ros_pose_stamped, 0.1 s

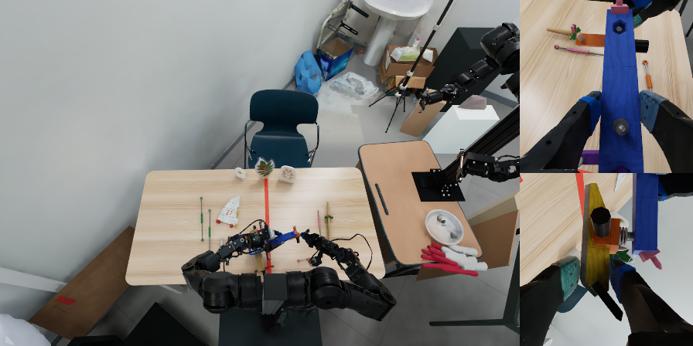R 247 -167 167, 59 66 -47, -4 61 79, 23. L 239 -71 154, 16 -93 -34, -98 -17 0, 30. Camera -97 46 1329, 49 -3 -87, -4 -100 1
right_pose: {position: {x: 0.2466, y: -0.1670, z: 0.1675}, orientation: {x: 0.117, y: 0.850, z: 0.426, w: 0.286}}
right_gripper: {position: 0.0234}
left_pose: {position: {x: 0.2389, y: -0.0710, z: 0.1545}, orientation: {x: 0.627, y: -0.528, z: 0.440, w: 0.368}}
left_gripper: {position: 0.0302}

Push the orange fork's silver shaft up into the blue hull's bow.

right_pose: {position: {x: 0.2465, y: -0.1578, z: 0.1806}, orientation: {x: 0.109, y: 0.845, z: 0.436, w: 0.289}}
right_gripper: {position: 0.0000}
left_pose: {position: {x: 0.2394, y: -0.0748, z: 0.1492}, orientation: {x: 0.629, y: -0.533, z: 0.435, w: 0.363}}
left_gripper: {position: 0.0000}
